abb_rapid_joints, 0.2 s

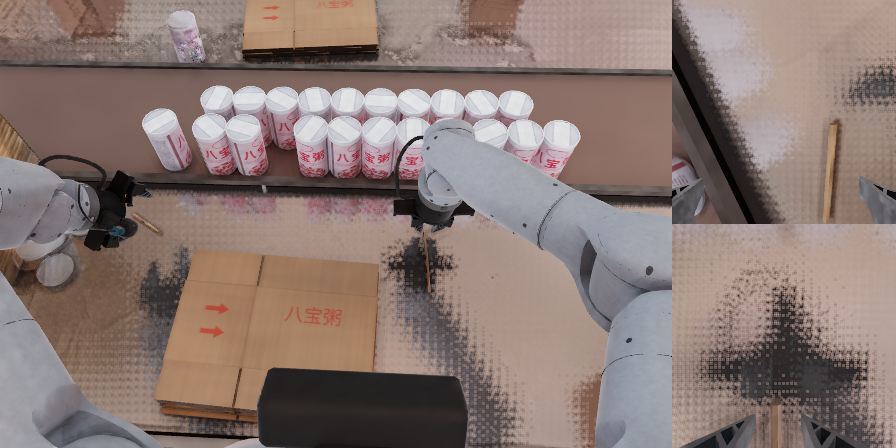R joints -19 -67 -6 -60 140 46 -54, 516 -116 24, 10 1 -100, 4 -100 0, 19. L joints -25 -52 99 -76 -25 -24 12, 496 422 85, 50 -20 -84, -73 43 -53, 70. Camera 9 4 880, 51 6 -86, 6 -100 -3
T_ROB_R: MoveAbsJ [-18.6,-66.7,-6.3,-60.0,140.4,45.8,-53.6], vmax, fine, tool0;
T_ROB_R: g_MoveTo 19.2;
T_ROB_L: MoveAbsJ [-25.5,-51.7,98.7,-76.3,-24.7,-24.3,12.1], vmax, fine, tool0;
T_ROB_L: g_MoveTo 70.2;

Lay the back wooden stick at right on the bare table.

T_ROB_R: MoveAbsJ [-15.0,-62.3,-5.0,-67.8,143.2,44.1,-58.2], vmax, fine, tool0;
T_ROB_R: g_MoveTo 20.1;
T_ROB_L: g_MoveTo 70.0;
